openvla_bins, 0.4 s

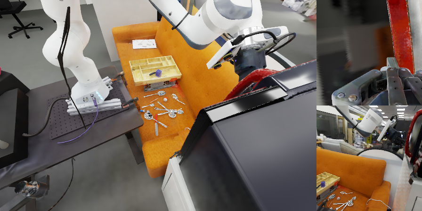R 262 17 374, 4 99 -10, -1 10 99, 0. Camera 1038, 0 -58 -81

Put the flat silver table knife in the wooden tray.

128 133 126 128 129 128 0
